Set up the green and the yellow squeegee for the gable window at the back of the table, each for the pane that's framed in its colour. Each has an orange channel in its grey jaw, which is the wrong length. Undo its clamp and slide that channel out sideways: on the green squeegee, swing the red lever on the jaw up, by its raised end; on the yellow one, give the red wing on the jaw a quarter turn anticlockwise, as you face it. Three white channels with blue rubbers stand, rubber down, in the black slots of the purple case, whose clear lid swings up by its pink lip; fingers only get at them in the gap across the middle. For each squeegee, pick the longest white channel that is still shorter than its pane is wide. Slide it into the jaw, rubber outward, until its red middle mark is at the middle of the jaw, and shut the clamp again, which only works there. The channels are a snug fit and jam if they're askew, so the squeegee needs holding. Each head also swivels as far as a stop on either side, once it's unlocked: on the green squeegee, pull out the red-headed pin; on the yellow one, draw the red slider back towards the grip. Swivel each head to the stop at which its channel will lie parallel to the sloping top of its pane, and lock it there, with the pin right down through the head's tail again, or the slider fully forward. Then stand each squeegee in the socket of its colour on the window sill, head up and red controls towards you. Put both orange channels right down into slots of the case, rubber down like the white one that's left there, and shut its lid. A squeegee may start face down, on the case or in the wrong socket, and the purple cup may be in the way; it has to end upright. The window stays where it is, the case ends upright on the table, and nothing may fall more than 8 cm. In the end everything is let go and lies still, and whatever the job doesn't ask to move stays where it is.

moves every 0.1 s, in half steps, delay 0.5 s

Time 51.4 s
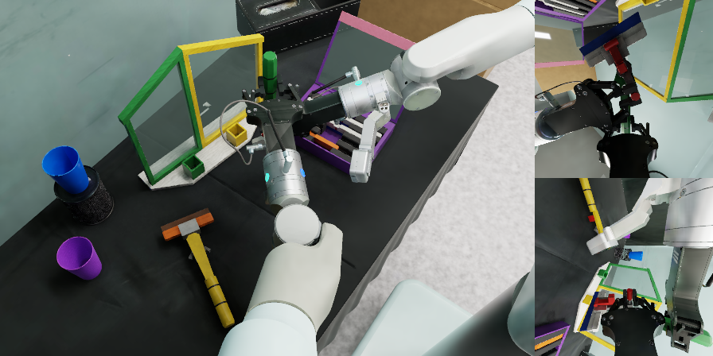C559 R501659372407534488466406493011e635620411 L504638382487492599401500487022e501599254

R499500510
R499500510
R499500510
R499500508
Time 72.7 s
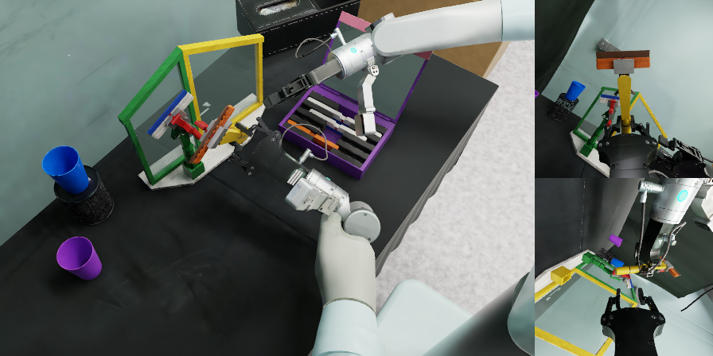C559 R503660388415511448523419446039e633624409 L487658370419471551557442558022e529652264

R492502497532482517500
R492500497532482517500 L500496502
R492502499532484515500 Le522516491
R492500499532484515500 Le526518490
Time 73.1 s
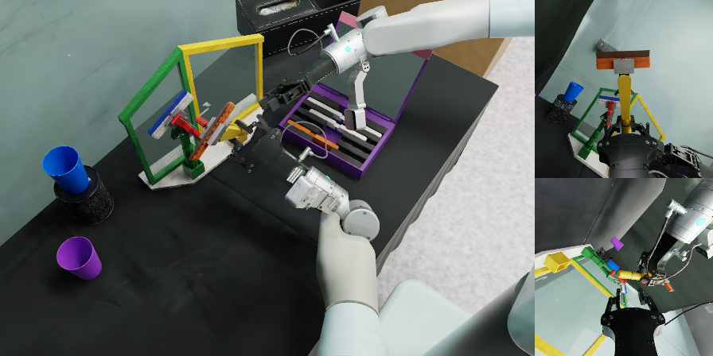C559 R502661387421514441539437433039e627622408 L487656370419471550557441557022e531653264

R492500497530484517500 L500504498
R492500497530484517500
R492502497532484515500
R492500499532482515500
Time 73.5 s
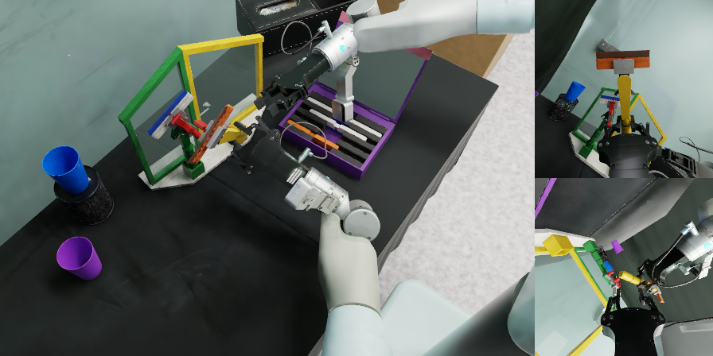C559 R501662386427520435554459427039e621620407 L487656370419470551558442557022e532654263

R492500497532482517500 Le521514493
R492502497532484517500 Le521514493
R494502497532484515500 L499504496
R492500499532484515500
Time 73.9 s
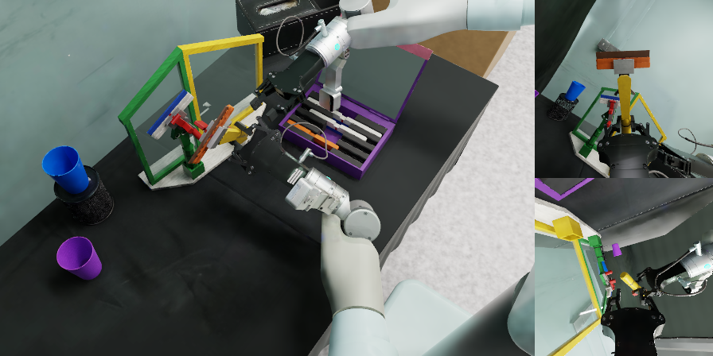C559 R500663385432527432566482427039e616617405 L487656370419471550557441557022e535656262

R492498499526486514500
R494500499523488511500
R496500501513494506500 Le517510496
R498496502 Le515510496
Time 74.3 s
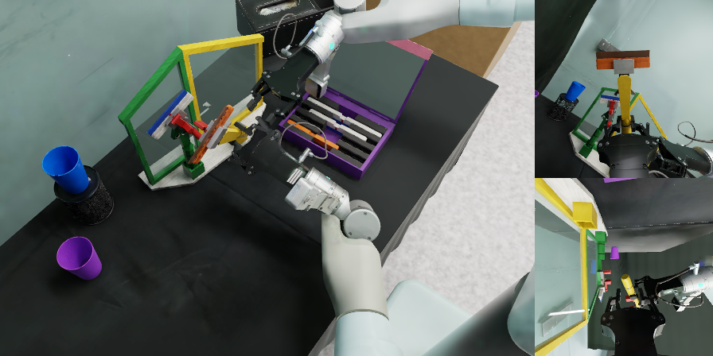C559 R499665384437535430576507435039e612615404 L488656370419471550557441557022e537658262

hold
hold
hold
hold
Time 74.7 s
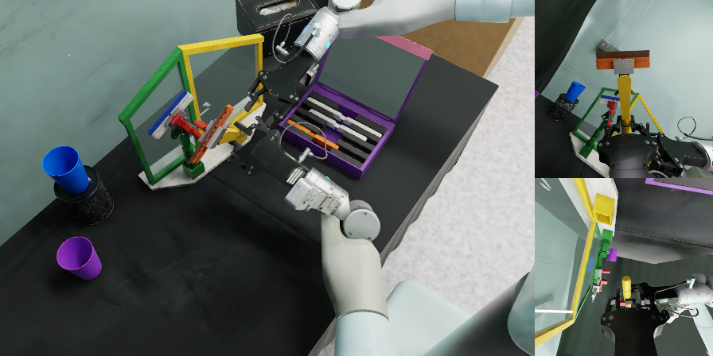C559 R498665384440541431580522444039e610613403 L487656370419470551558442557022e537658261

hold
hold
hold
hold
R487506492
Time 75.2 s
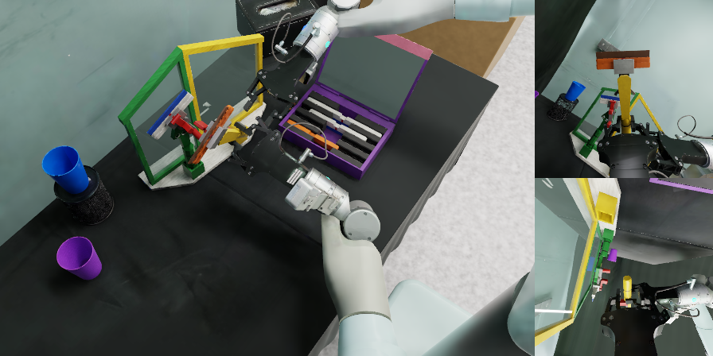C559 R498665384440541431580522444039e609612403 L487656370419470550557441557022e539659261

R478512485502498502500
R477516476
R486514484
R490512486
R492510489
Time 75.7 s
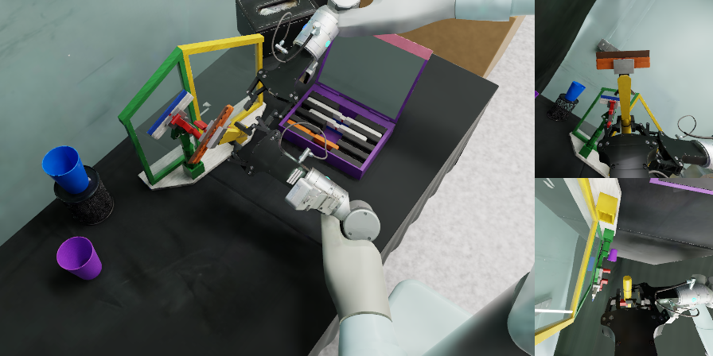C559 R497665384440541432579523444039e609612403 L487656370419470551557441557022e539659261

R492510487
R492510489
R490510486
R490510486
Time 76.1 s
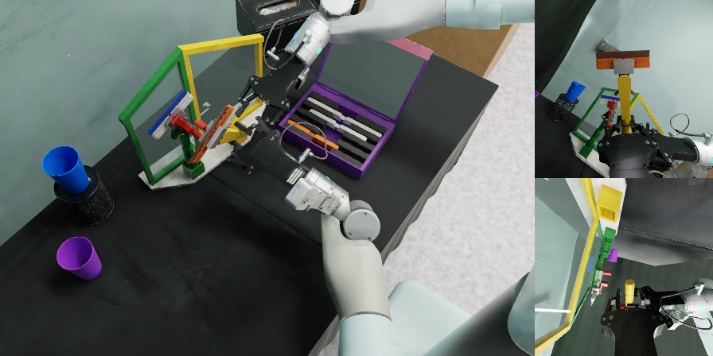C559 R494666381440541431580524445039e605614400 L487656370419470551557441557022e539659261

R495506491500498500461
R499504496500500500460
R500504498500500498473
R500504500500500498480
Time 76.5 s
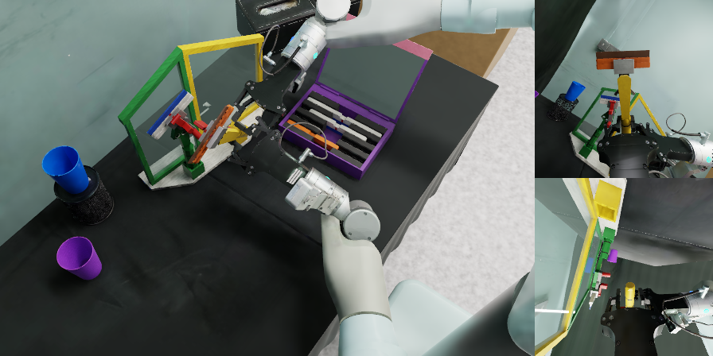C559 R492668379440541431580524445039e603615399 L487656370419470551557441557022e539659261

R500502500500500498480
R500502500498500500480
hold
hold
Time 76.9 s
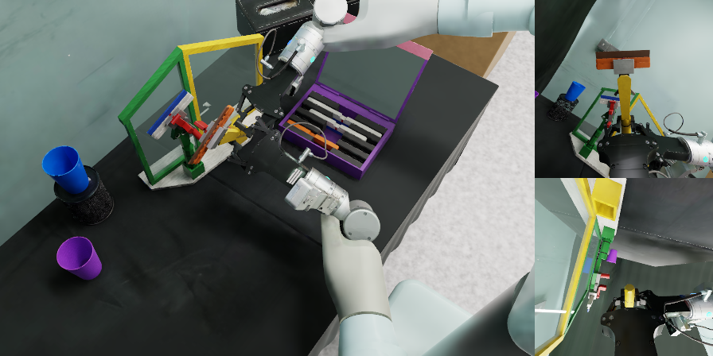C559 R491668378440541431580524445021e602615398 L487656370419470550557441557022e539659261

hold
hold
L500498500500500500518
L500498500500500500518
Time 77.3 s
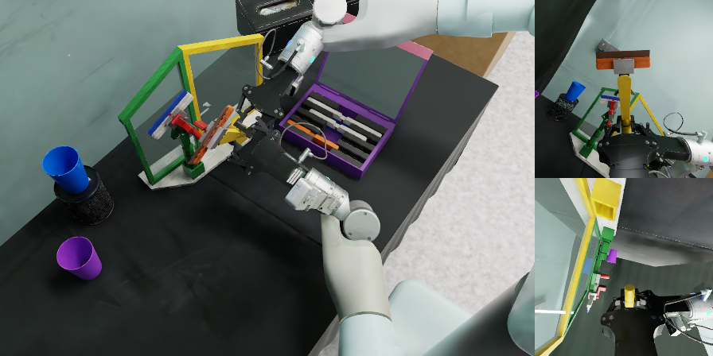C559 R491669378441541431580524445021e602615397 L487656370419471551557441557022e539659261

L500500500500500500515
L498504500
L498504500
L498504500
hold
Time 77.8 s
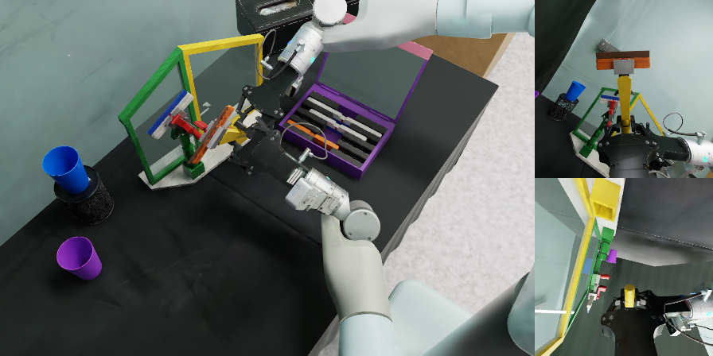C559 R491669378440541431580523445021e602615397 L488656370419470551557441557035e539659261

L522510485
L547518471
R504492501492506497490 L551522469493500507500
R510486501482512495490 L538518477485498516500
R519480509475518494490 L518510489480494523500e524512485
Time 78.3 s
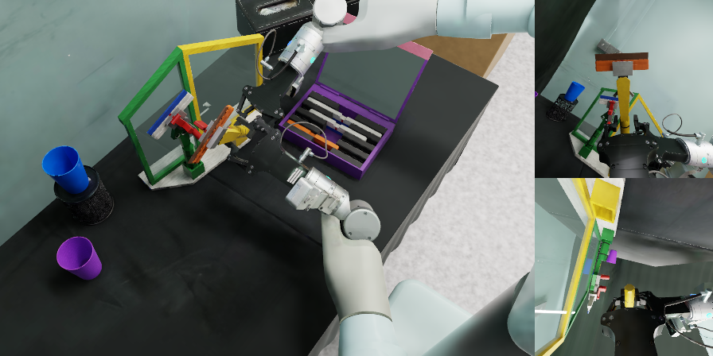C559 R491669378440541431580523445021e602615397 L488656370419470551557441557038e540659260

R525480512469520491490 L507504495476492527500e518508491
R527482510467520491490 L500502498476492527500
R525482508467522491490 L500498500475494529500
R525482508467522491490 L498498500475492531500
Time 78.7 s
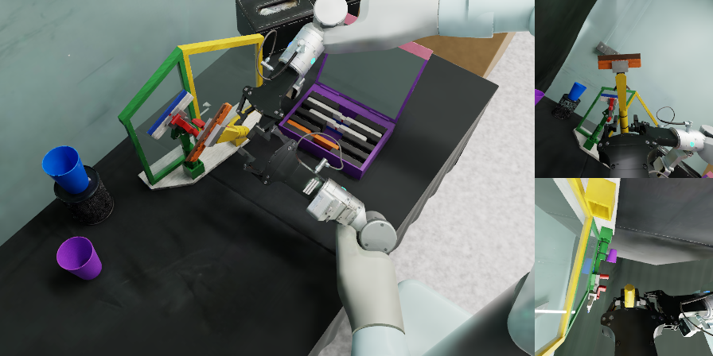C559 R492667378438538431578519441021e605616399 L496658365421467551561448560038e543661257

R527482508467520491490 L498496500475492531500
R525482508467520491490 L500496500475494531500
R525484508469520491490 L500496500475494531500e500500488
R527482506469520491490 L500496500475494531500e502500488
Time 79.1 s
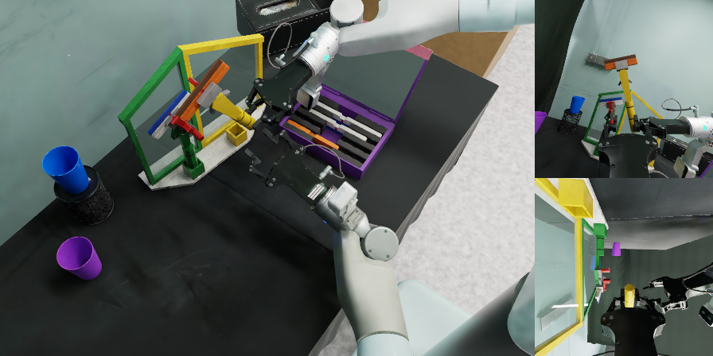C559 R496662379430526434569499427021e615617405 L498658365426461554566473570038e544662255

R527482506467520491490 L498500498475492529500
R527482506467520493490 L500498500475494529500
R525484506469520491490 L500496502477494531500
R527484506467520491490 L502494502477494533500
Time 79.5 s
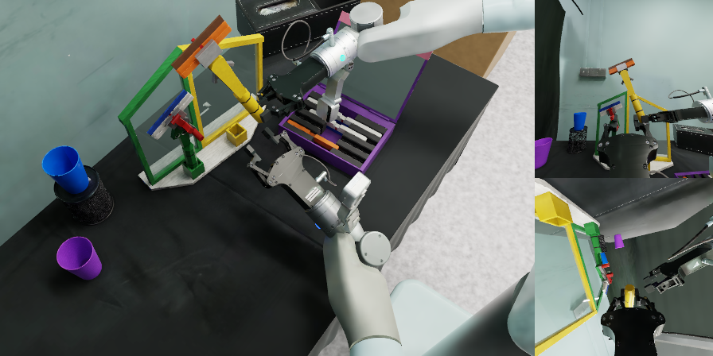C559 R500658381421515440556477421021e626618409 L498656366434454559566502575038e543661253

R525482506467520491490 L500496502477494531500
R525484506469520491490 L502494502477494531500e492494485
R526482504469520491490 L504494503477494533500e494494485
R528482504469520493490 L500496500479494531500
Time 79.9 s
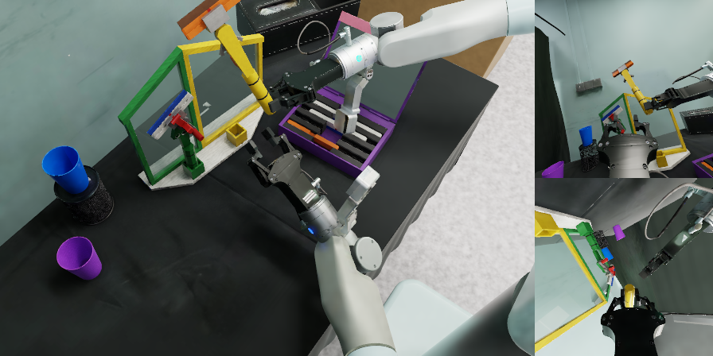C559 R504653382413506450542456421021e636620411 L499656367441451564559529576038e541660251

R526480504469518493490 L502498502479494531500
R525482506467518491490 L503494505479494533500
R523480506467520493490 L505494505479496533500
R524482504469520493490 L503494505479496533500
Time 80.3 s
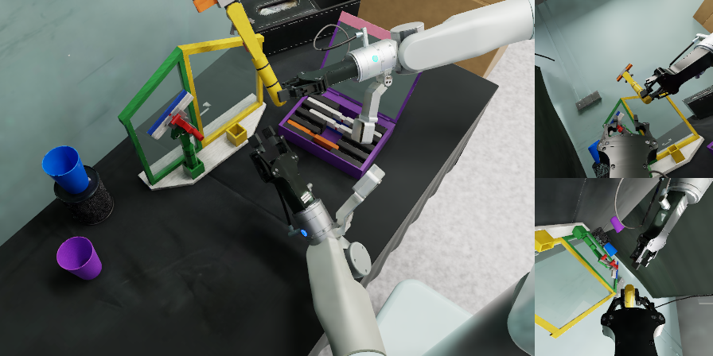C559 R508649384407502463527435429021e645621411 L500655368450450570545554571038e538658249

R524484502469518491490 L503494507479496533500
R522482503467516491490 L505494507481496534500
R521482505467516493490 L505494505481496534500
R519482505467516493490 L505496505481496534500
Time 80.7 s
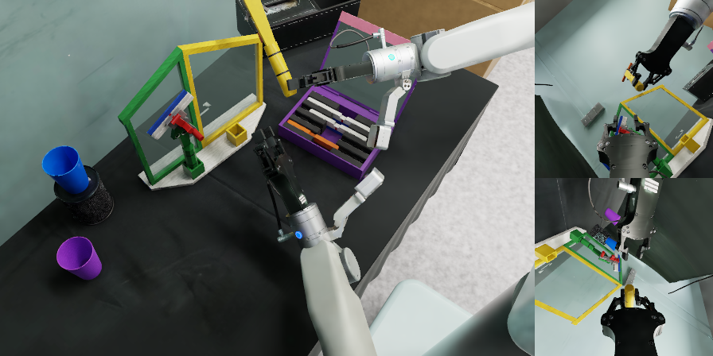C559 R513644386403499478514418444021e653621411 L501654368458450576528573563038e535656246

R520484503467516493490 L505494505481496535500
R518484503467516493490 L505494507481496535500
R518486503467514493490 L505494507481496534500
R516484504467514493490 L507494507483496534500
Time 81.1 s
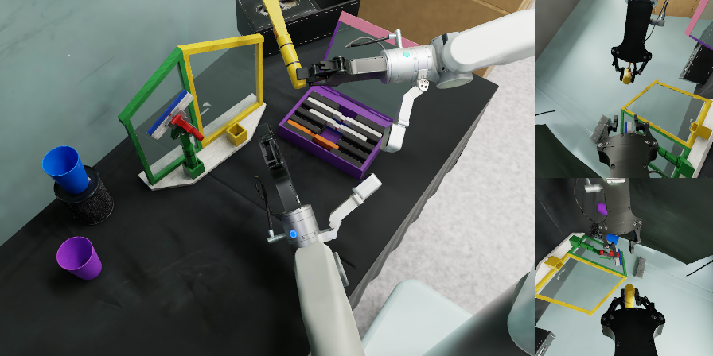C559 R517641387400501491502407465021e658620410 L502653370468453582506586551038e530652244

R514484504467514493490 L507494507482498536500
R512484502466512495490 L507496507481498535500
R512488504464512495490 L505494507481496535500
R511490506464512495490 L507494507482498536500
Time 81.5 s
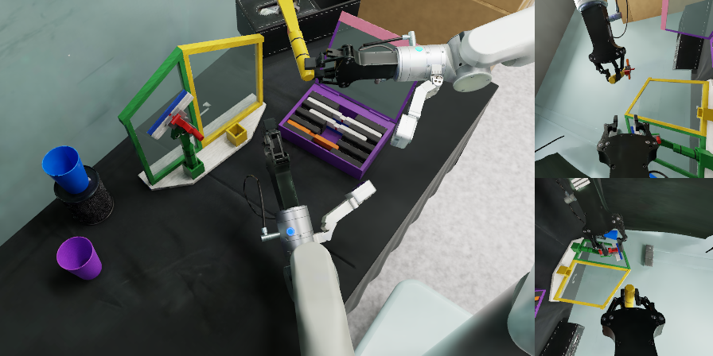C559 R520638388400506501494401490021e662620410 L503653371476458588482591538038e526648242

R509490505466510497490 L507494509483498534500
R507490505466510497490 L505494509483498534500
R505490505464510497490 L507492507484498536500
R502490502464508499490 L505494507482498536500
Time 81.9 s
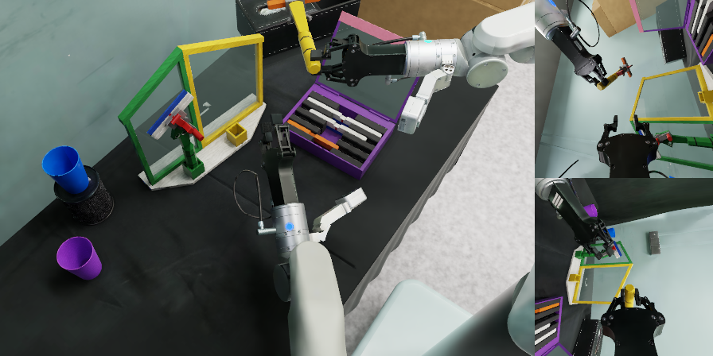C559 R522636389401513509489402517021e663620409 L505653373484466593458587525038e521643240

R500492502464506499490e501520492 L507494507482498536500
R497496504464506499490e501522492 L507492507484498536500
R497502506462506500490 L507494509482498536500
R495504507461504502490 L507494509482498536500
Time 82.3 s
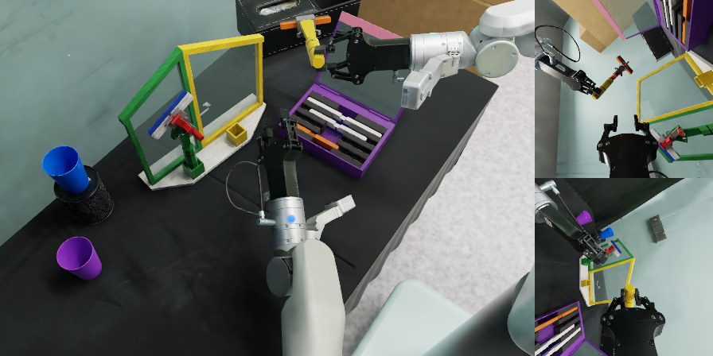C559 R524635390403520512487411544021e664621409 L506652375490474596437576514038e517638239

R493504507461502502490 L507492509482500536500
R489506506463502503490 L509494507483500534500
R485508508463502505490 L507492507485498534500
R483512506463500507490 L509494507484498536500
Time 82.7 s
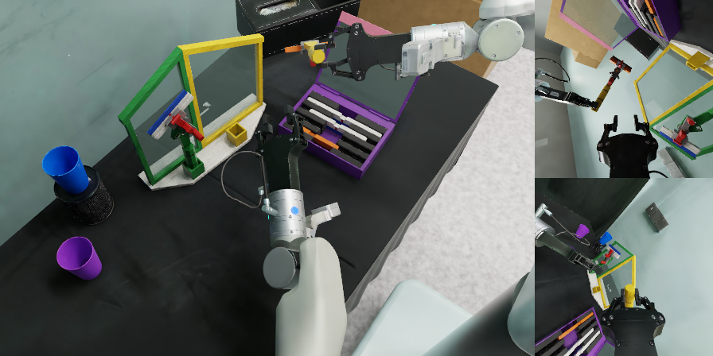C559 R523634390404524510488427567021e664624408 L508652377493486599419558503038e513632239

R483514508463500507490 L509494509482498536500
R483516508463498507490 L507494509483500534500
R483516506462498508490 L507492509483500534500
R483516506460498508490 L507494509482498536500
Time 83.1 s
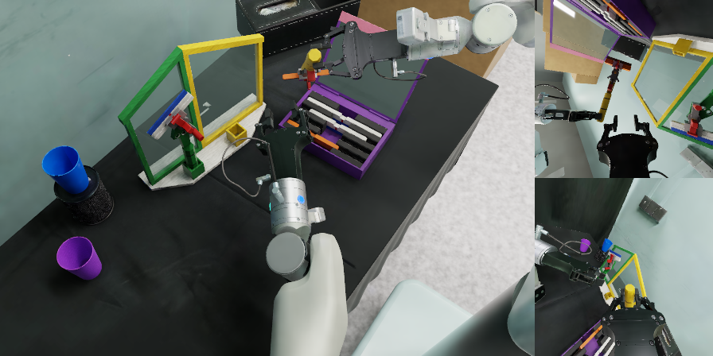C559 R521635391403525504490449585021e663627407 L509651378495497600407536496038e510626239

R481518503461498506490 L509490509484498536500
R481516507463498507490 L509492507485500530500
R483516506465498507490 L509492507488500525500
R489510504479500505490 L505494505494500515500e499500504
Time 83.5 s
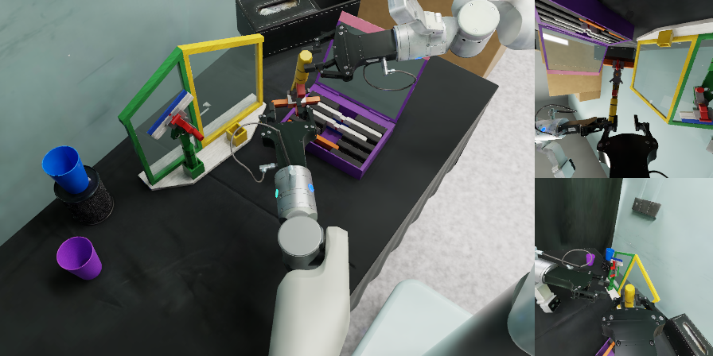C559 R518638392402519496491473596021e662632405 L511652380493509599401510492038e508622240

R491508503481500503490 L506496503
R490506502477500505490
R489510504475500504490
R494508501485498504490
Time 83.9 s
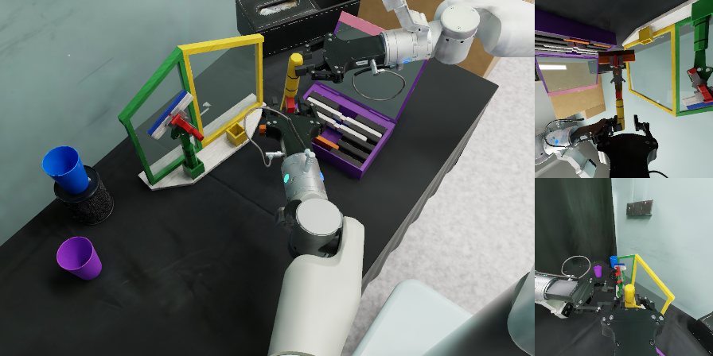C559 R514640392401513489489500599021e660637402 L511651381488518598401486491038e507619241

R491506503485500504490
R489506504479500505490
R494506501485498504490
R497504504
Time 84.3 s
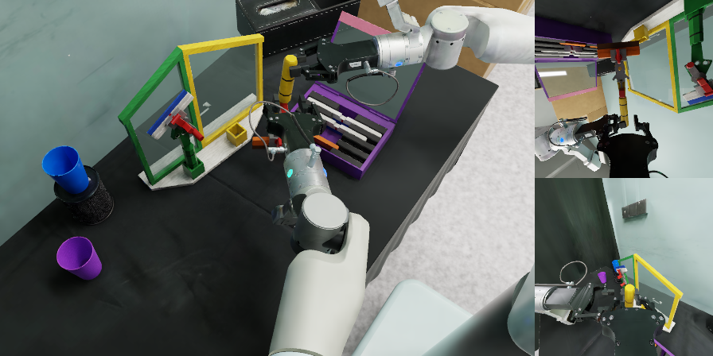C559 R512642392401509487489515598021e658640401 L512650382488518598402484491038e507618242

hold
hold
hold
hold
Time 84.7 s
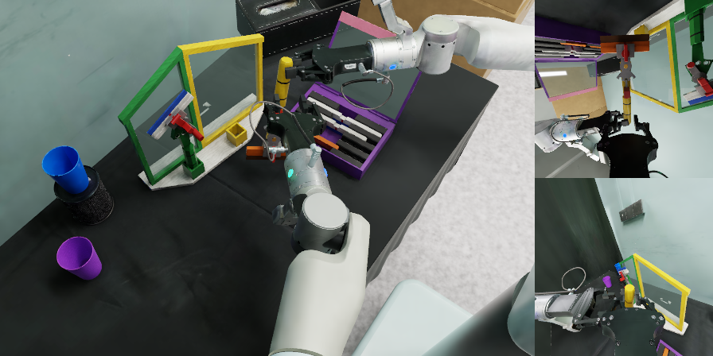C559 R511644393401505485487526596021e656642399 L512650382488518598402484491038e507619242

hold
hold
hold
L493508517
L487514530500502498500
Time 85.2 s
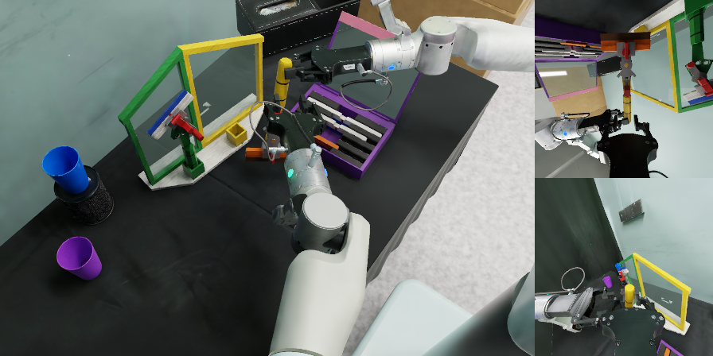C559 R510644393401505485487526596021e656642399 L512650382488518598402484491038e507619242

L488510525
L489506521
L492506523
L492504523
L493502517
L494500515
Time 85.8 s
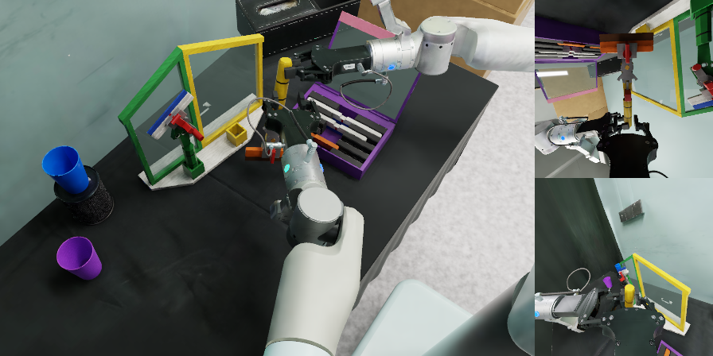C559 R510643393401505485487526596021e656642399 L511652386490518598401485492038e506620246

L496500516
L496498516
L496500516
L494500513
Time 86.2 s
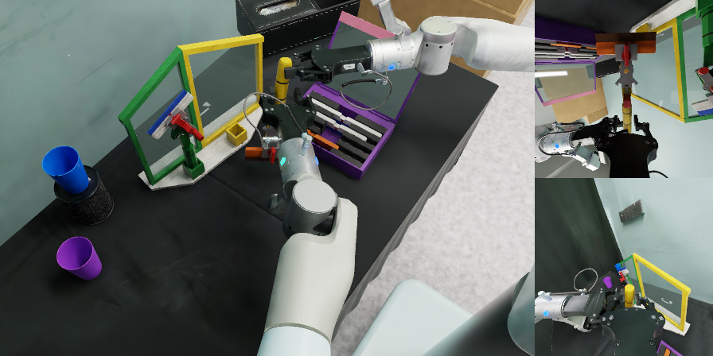C559 R510643393401505485487526596021e656642399 L510654390490518598401485492038e506621249

L495498507500500500463
L496498501500500500463
L498498500500500500475
L502500500500500500480
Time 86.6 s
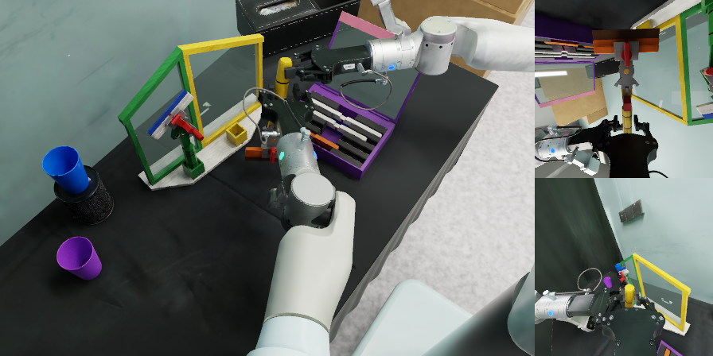C559 R510643393401505485487526596021e656642399 L510654393490518598401485492038e506622252

L502500500500500500480
L502500500500500500480
hold
hold
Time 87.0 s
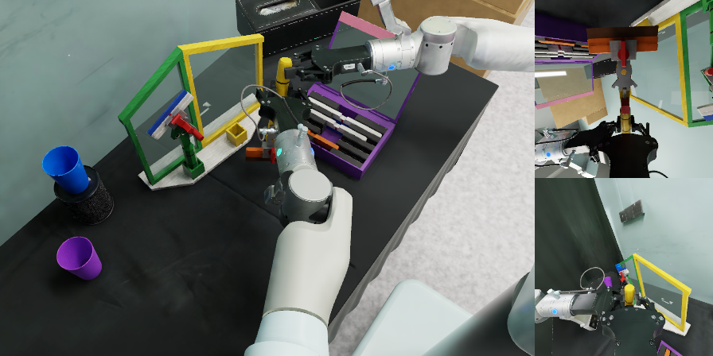C559 R510643393401505485487526596021e656642399 L509654393489518598401485492022e506622253

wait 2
R500502500500502500518
R500502500500502500518
R500502500498500500515
R501504496 L494498499
R502504498 L494498499
R502504498 L494498499
L496498499
R518500501
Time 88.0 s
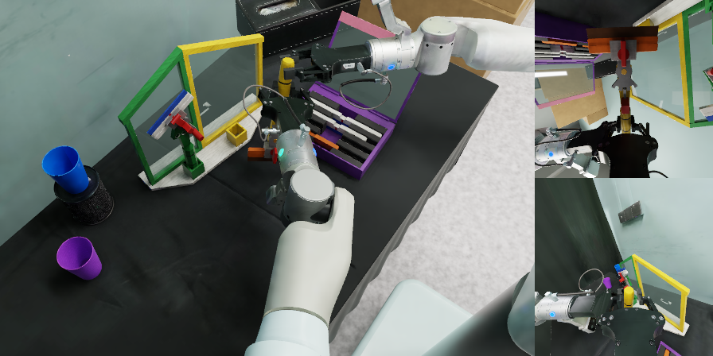C559 R510643393401504486488526596037e656643399 L510654393490518598401485493022e506622253

R534498503
R545498507 L497482481511500496490
R549498507 L497466463519498493490
R536504503502502498500 L492454456526496490490
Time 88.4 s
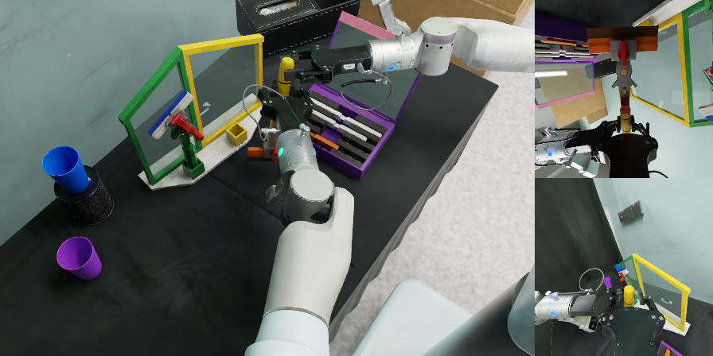C559 R510643393401504486488526596038e657642399 L510654393490518598401485493022e506622253

R520506501504506499500 L492444460530496486490
R509504497 L491464476520498491490
R504514488504512501462 L489474490513498492490
R502524484508524499462 L488464496517496492490
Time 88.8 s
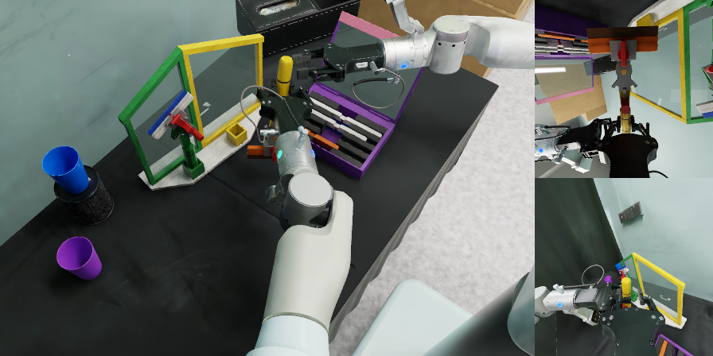C559 R518643394401504486487527596038e663640399 L509650390489511599401488491022e507622250

R501536464506528499475 L490474499513498496490
R498538459508532499495 L498494500
R496540457508532499500
R496536457508532499500
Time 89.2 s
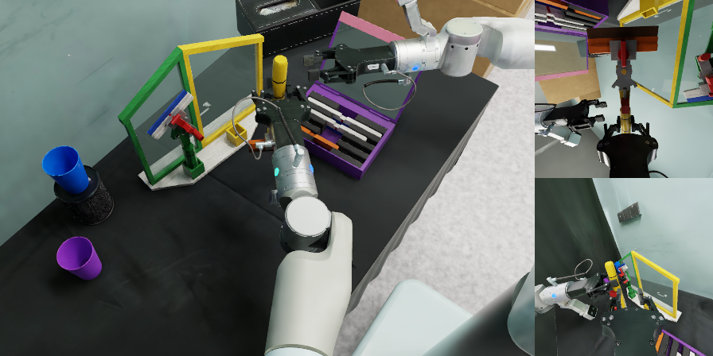C559 R521644395400505493494523597026e666640398 L507642385488497599401497487022e508623244

R496538459506532499500
R494540457506532499500
R494544461508534499500
R494542461508530499500
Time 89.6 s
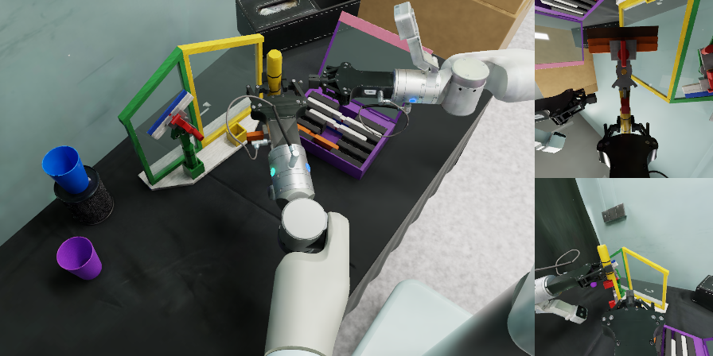C559 R521652390402506517518515597000e664647392 L505638385486492599401499486022e508624243

R494530471502518498500
R495524477502516498500
R496522483506518499500
R495526477504516499500
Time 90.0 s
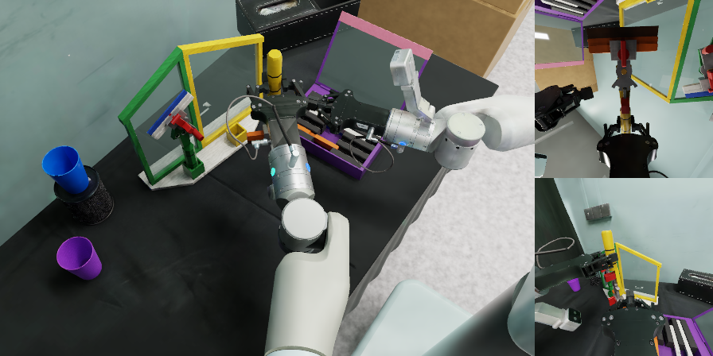C559 R520658384410503543543508590000e657657382 L505638385486491599401499486022e508624243

R496520483502514498500
R498512488500508498500
R500510490502506500500e495512469
R499510492504508501500e494514461
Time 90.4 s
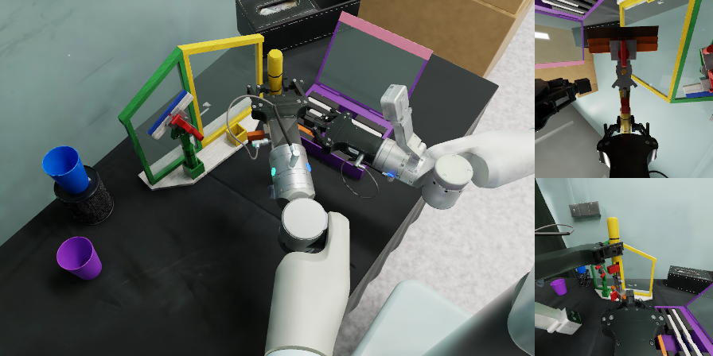C559 R519663380417502555555504583000e650664373 L506638385486491599401499486022e508624243

R500518490500510498500
R499516492502512498500
R499510492502508500500
R499506494e498506475
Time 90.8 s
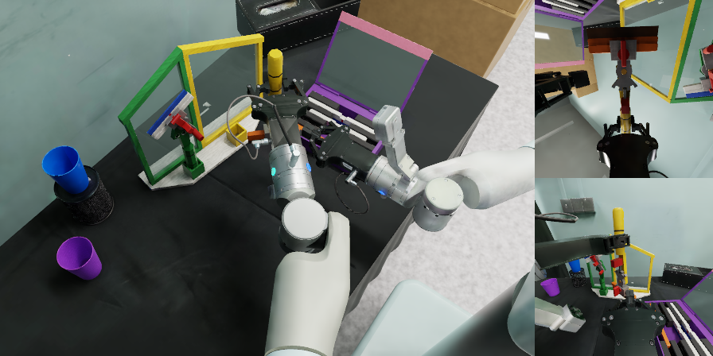C559 R519665377421500561561502579000e646666367 L506638385487491599401499486022e508624243

Re503504482
R502504500
hold
hold
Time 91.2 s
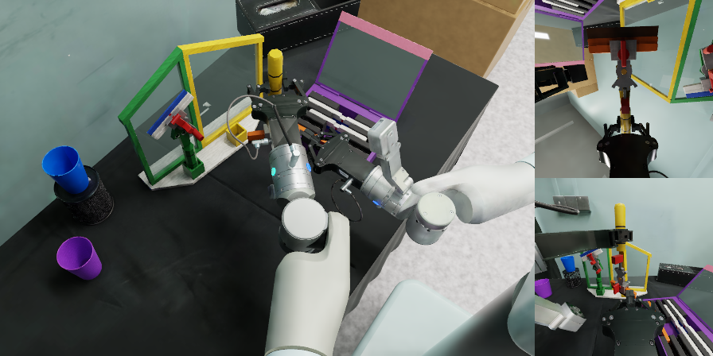C559 R519668376425500567567500575000e644668361 L506638385487491599401499486022e508624243

hold
R479498503499502494500
R461496506500502490500
R452490511
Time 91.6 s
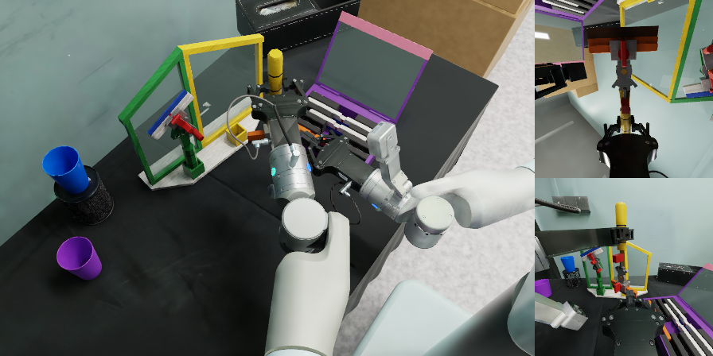C559 R519668376426500567567501574000e643669358 L506638385487491599401499486022e508624243

R455494514500500498500
R464498511
R471496506
R476498500
R478500499
R482506497
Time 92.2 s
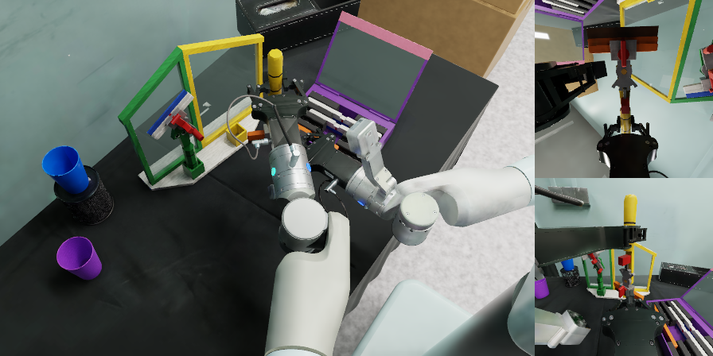C559 R511669377426504567567497574000e637668357 L506638385487491599401499486022e508624243

R484512498
R492510499
R496506499
R498506500
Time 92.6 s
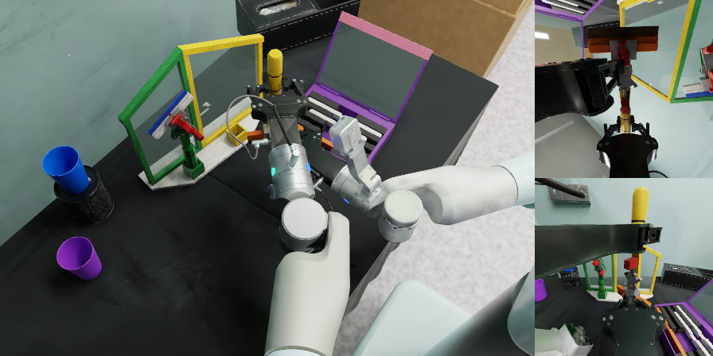C559 R506669377426504568567497574000e632668357 L506638385486491599401499486022e508624243

R498506500
R502496500
R504484501
R526484492
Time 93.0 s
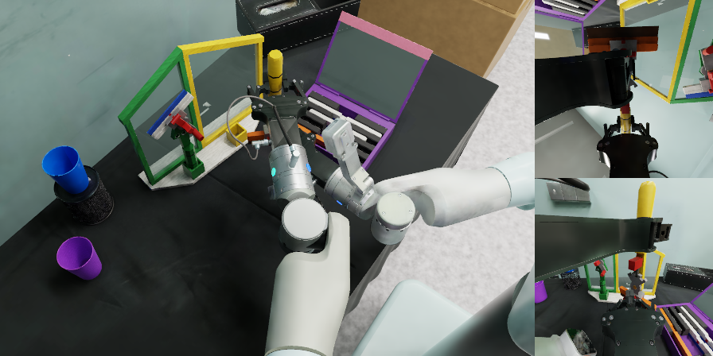C559 R505670377426504568568497574000e630668356 L506639385486492599401500486022e508624243

R549490485
R536500487
R523502495497492493526
R520498503494484487526
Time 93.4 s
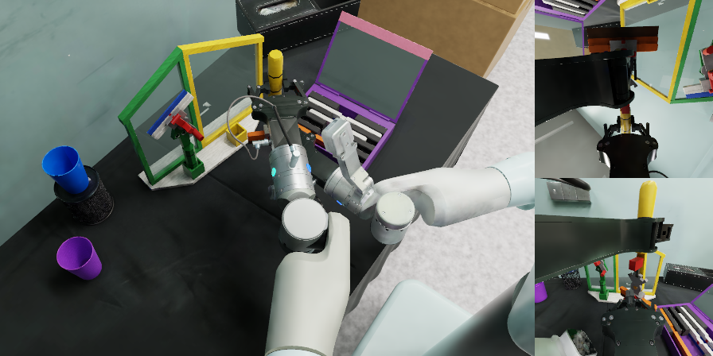C559 R505669377426504567567497574000e632668356 L506638385487491599401500487022e508624243

R519498511493476481520
R510496516493472479505
R507492519493470479500
R507486521493470481500
